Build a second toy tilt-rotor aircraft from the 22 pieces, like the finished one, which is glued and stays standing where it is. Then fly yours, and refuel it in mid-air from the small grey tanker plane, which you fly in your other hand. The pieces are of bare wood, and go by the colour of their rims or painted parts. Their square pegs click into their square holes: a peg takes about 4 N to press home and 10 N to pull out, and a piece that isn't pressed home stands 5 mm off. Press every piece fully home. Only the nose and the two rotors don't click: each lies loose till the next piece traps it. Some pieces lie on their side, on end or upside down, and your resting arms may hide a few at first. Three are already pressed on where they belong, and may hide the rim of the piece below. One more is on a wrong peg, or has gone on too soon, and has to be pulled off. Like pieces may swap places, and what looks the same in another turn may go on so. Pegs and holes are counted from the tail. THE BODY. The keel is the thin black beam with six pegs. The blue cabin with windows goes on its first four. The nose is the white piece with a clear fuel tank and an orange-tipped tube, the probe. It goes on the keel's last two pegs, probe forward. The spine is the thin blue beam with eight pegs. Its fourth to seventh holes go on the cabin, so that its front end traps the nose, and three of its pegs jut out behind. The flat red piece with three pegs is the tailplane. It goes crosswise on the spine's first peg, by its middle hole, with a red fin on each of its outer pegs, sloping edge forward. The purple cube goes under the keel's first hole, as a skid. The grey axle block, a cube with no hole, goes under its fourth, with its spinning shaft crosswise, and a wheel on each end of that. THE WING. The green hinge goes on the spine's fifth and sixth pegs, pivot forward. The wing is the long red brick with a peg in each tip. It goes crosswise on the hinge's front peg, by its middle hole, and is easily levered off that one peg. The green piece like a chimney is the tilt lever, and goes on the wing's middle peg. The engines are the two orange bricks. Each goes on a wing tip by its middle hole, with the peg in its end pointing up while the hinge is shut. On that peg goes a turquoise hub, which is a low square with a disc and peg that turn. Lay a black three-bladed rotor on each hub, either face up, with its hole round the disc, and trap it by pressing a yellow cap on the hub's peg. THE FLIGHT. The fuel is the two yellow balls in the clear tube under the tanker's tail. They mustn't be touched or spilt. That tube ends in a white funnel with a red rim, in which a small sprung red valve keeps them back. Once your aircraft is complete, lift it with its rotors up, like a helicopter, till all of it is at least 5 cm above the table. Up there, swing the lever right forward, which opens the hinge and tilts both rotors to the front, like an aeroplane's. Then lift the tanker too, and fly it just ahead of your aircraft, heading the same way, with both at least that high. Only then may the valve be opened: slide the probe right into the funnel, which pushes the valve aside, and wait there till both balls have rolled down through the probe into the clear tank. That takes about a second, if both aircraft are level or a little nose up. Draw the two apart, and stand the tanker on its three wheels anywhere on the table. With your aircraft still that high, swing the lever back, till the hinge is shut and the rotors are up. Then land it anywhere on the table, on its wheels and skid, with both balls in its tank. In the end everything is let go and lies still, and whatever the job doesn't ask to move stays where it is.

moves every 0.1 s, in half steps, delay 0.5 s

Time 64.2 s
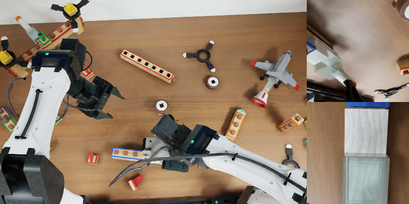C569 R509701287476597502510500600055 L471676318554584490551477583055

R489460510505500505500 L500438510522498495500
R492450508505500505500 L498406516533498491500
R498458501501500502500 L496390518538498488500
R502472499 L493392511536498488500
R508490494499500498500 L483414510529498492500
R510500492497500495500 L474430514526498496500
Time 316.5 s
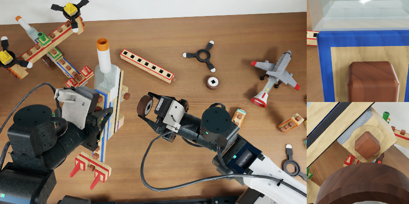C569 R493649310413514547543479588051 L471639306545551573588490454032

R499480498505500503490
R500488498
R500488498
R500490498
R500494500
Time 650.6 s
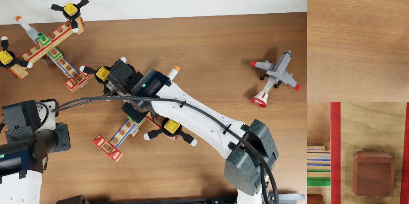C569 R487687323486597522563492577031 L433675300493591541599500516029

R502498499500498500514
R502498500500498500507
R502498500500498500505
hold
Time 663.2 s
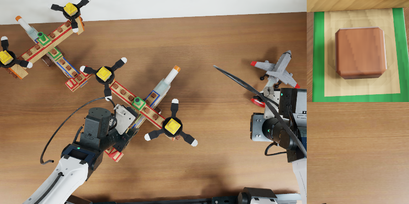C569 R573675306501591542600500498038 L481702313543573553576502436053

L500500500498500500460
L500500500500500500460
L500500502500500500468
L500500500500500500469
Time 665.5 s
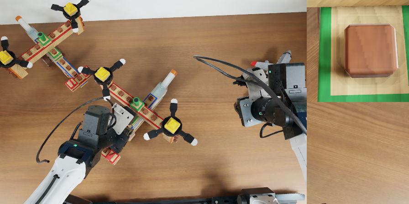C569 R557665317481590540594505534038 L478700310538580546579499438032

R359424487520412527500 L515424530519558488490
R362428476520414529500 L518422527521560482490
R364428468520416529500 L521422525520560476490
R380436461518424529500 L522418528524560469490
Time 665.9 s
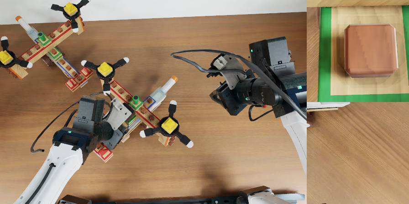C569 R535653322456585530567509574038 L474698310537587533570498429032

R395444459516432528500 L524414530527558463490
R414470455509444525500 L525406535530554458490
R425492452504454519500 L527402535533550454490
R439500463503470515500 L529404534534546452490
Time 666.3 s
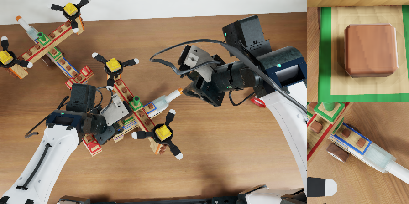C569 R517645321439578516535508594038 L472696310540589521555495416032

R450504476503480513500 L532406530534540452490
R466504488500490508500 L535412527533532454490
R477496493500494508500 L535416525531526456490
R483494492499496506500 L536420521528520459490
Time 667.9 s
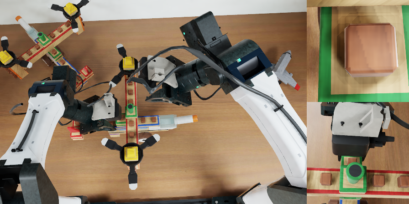C569 R495640314425566496494499600038 L470687309560580500507495400032

L514478501505498487490
L510484500502500490490
L506494499
hold
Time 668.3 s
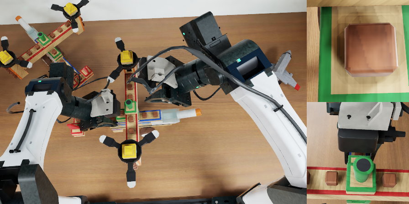C569 R494640314424565495493499600038 L472683311567575503507498400032

hold
L498504500
L498504500
L498504500
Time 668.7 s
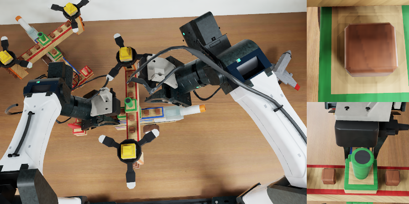C569 R494640314424565495493500600038 L473680311571571505507500400032

L500504500
L500504502
L500504502
L500504502
L500504500
L500504500
R494512492498498500500 L500504500
R486526482495496497500 L500504500
R472540481495496497500
R465550484495500497500
R467548492495504497500
R473544500495506495500
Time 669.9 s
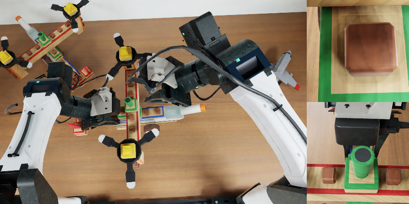C569 R494640314425565494493500600038 L473680311571570505507500400032

R479534503497508495500
R482536506497508495500
R486538505496508493500
R488538505496506493500
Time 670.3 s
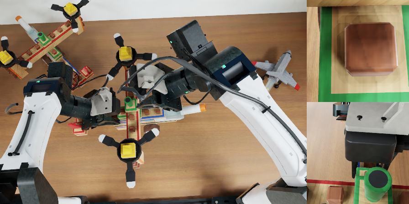C569 R487646311424565491489501599038 L473680311571570505507500400032

R491530510499508494500
R495522513501508496500
R501518513501508496500
R504518509499506496500
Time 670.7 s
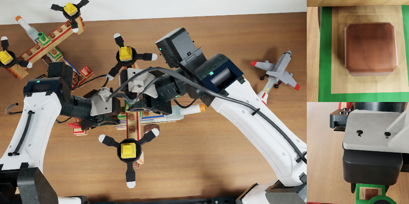C569 R483647311423564492490500599038 L473680311571570505507500400032

R505520505499506494500
R505520505499506496500
R505520505499504496500
R505518503499504496500
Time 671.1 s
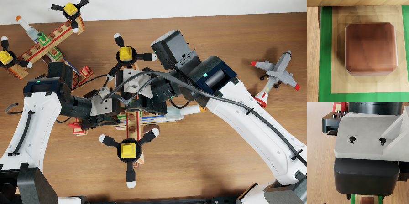C569 R481649312423563493491500600038 L473680311571570505507500400032

R505510503
R503506503
hold
hold
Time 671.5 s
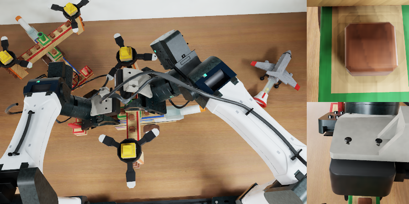C569 R481649312423564494492500600038 L473680311571570505507500400032

hold
hold
hold
hold
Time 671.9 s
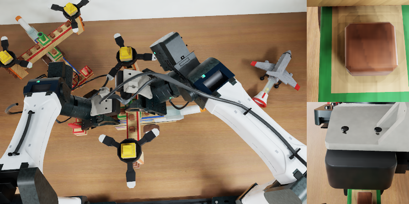C569 R481652312424565495493501600038 L473680311571570505507500400032

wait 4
R502496500500500500495
R502496500500500500495
R500496500500500500495
R500496500500500500495
R500496500500500500495
R500496500500500500495
R500496500500500500495
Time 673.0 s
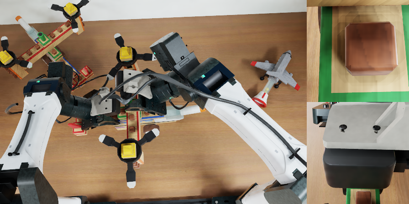C569 R481652313424565495494501600035 L473680311571570505507500400032

R500496502502500500495
R500494502502500500495
R500494502502500500495
R500494502502500500495
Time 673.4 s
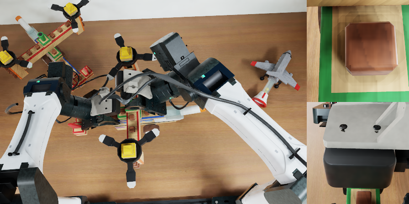C569 R482652312425565494494501600027 L473680311571570505507500400032

R500494502501500502495
R498494500501500502495
R498496500501500502495
R498496500501500502508
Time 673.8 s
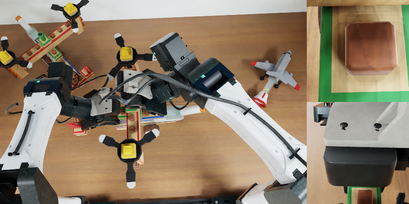C569 R482652312425566495494501600021 L473680311571570505506500400032

R498496500
R498496500
R500496500
hold
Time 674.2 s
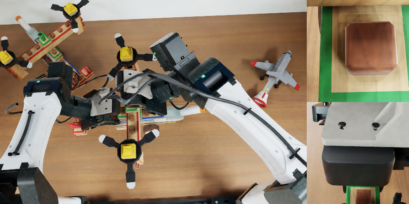C569 R482652313425566495494501600018 L473680311571570505506500400032

hold
hold
hold
hold
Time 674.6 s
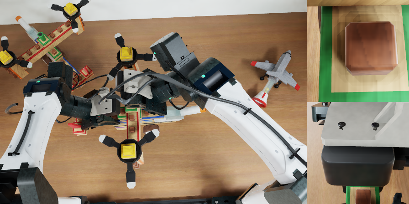C569 R482652313425566495494501600018 L473680311571570505506500400032

L496504499
L496504499
R508504502498500500500 L496504499
R517506506496504499500 L498504500
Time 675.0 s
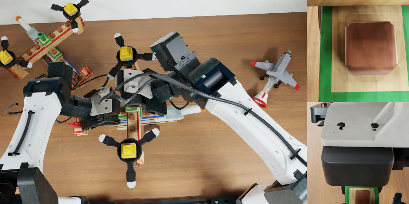C569 R482651313425565496494500600018 L474680311572569505507500400032

R528504504495504503500 L498504500
R542504506495504505500 L498504500
R554508507494504507500 L496504499
R560512506496502507500 L496504499
R560520506496502507500
R561526504496502507500
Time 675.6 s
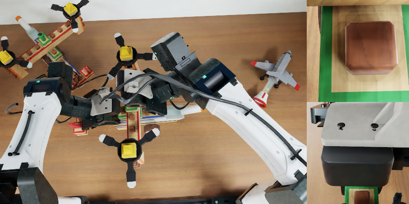C569 R482651313423564496495500600018 L474680311572569505507500400032

R557534503496500507500
R555538503494498507500
R549542501494498509500
R546546498496498509500
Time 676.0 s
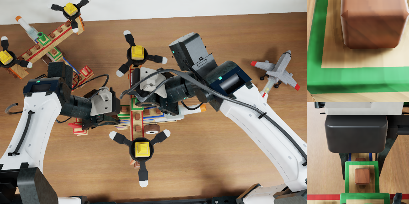C569 R490651313420560496496502600019 L474680311572570505507500400032

R540550497496498509500
R536552496494498509500
R526546496494496509500
R520542494494496509500
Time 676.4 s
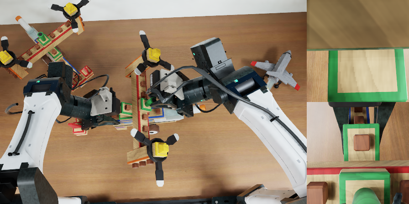C569 R499656314416555496497503600019 L473680311571570505507500400032

R514536495496496507500
R511534496495498505500 L504496501
R509534496493498503500 L504496501
R509534496491500502500 L504496501
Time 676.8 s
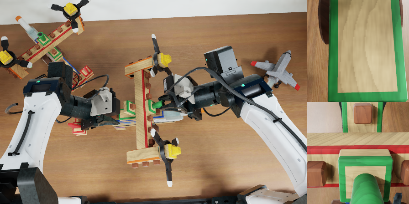C569 R504662314413549495496502600018 L473680311570571505507500400032

R509534496491500502500 L504494501
R509532496492500500500 L504494499
R507526497492500498500 L504494501
R504522499494500499500 L504494501
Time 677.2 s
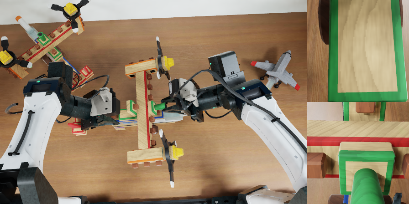C569 R505665314411545495494500600018 L473681311570571504506500400032

R504522499494500499500 L504494501
R504522499492500498500 L504494499
R504520499493500496500 L504494499
R504520499493500496500 L504494499
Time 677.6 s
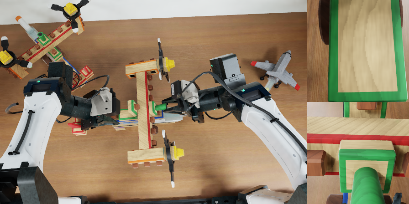C569 R506666314410543495494499600018 L473681311570572504506500400032

R504520499493500496500 L504496501
R502520499493500496500 L504496501
R502520499493500496500
R500518498493500496500
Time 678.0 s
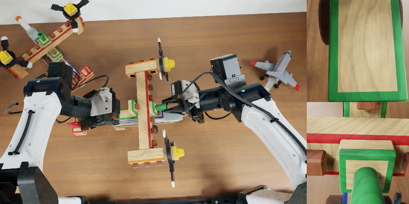C569 R506666314409542495494499600018 L473681311570571504507500400032

R500516498494500499500
R499512498
R499506498
hold
hold
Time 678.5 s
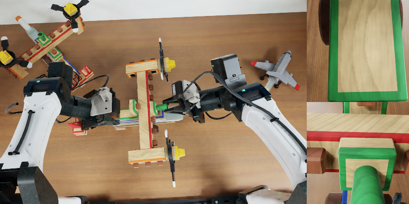C569 R506667314410542494494500600018 L473680311571571504507499400032

hold
hold
hold
R498498500500500500524
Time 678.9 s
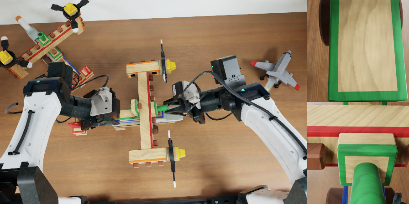C569 R507669314410543494494501600018 L473680311571571504507499400032

R498498500500500500524
R500498500500500500512
hold
hold
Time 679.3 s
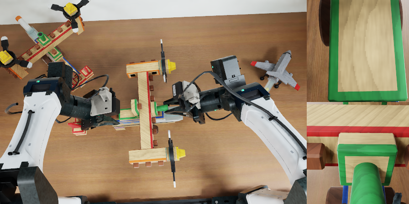C569 R507669314410543494494501600018 L473680311571571504507499400032

hold
R510494509502502500500
R521488517504506501500
R543474527506506501500
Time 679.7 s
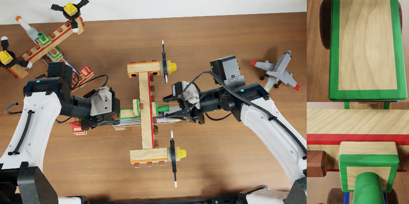C569 R507669314410543494494502600041 L473680311571570504507499400032

R563460537510508502500
R578440545519504498500
R586430545526500494500
R585436532532494487500
R584450520533490481500
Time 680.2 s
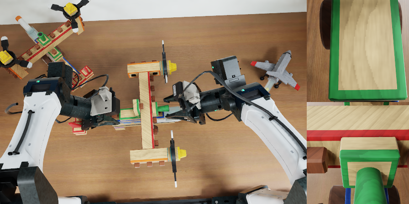C569 R508670314410543494496505600041 L473680311571570504507499400032

R568472506530488476500
R557486501526486475500
R538498495517486479500
R528502496514488483500
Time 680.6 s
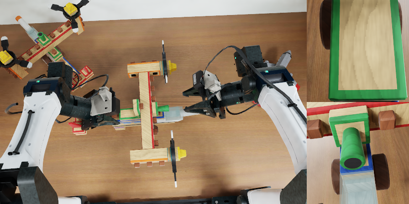C569 R522663318412547496502512599041 L473680311571570504507499400032

R518502500513492489500
R515498506512496493500
R513494507510498494500
R513494507507500496500
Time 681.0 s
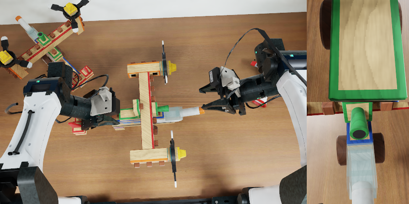C569 R532658316417556494497507600041 L473680311571570504507499400032

R511492507507500496500
R510492509507500497500
R509494506507500497500
R505496503
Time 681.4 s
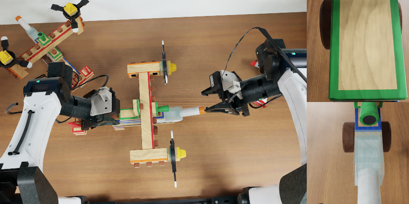C569 R533659315419558493494505600041 L473680311571570504507499400032

hold
hold
hold
hold
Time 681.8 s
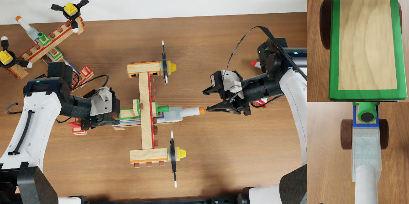C569 R534659316420559494494503600041 L473680311571570504507499400032

hold
R510494509502502500500
R521490517502504499500
R528494521499506498500
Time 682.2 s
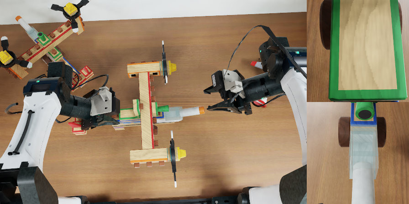C569 R534659316420560494494501600041 L473680311571570504507499400032

R528504519493508494500
R537522533485518484510
R546532548477530476511
R563546562467548467505
R578554572460562462500
R589556574456576461500
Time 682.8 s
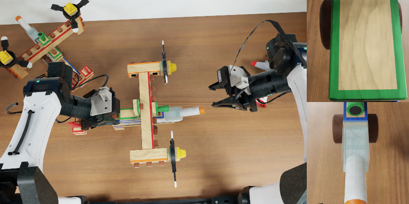C569 R538657318420561497497502600041 L473680311571570505507499400032

R595554576455584463500
R600550573459590466500
R604546572462594469500
R607540568466598471500
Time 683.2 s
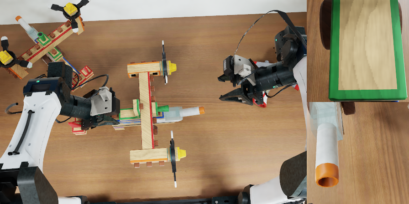C569 R547661328430571505517511598052 L473680311571570505507499400032

R612538567471600473500
R614532566477604476500
R617528562482606479500
R620522557488608483500
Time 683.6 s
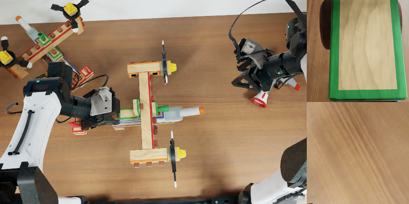C569 R562668341449584518558518580052 L473680311571570505507499400032

R623518554493608484500
R620512549499606487500
R617508544503604488500
R603504534506596491500
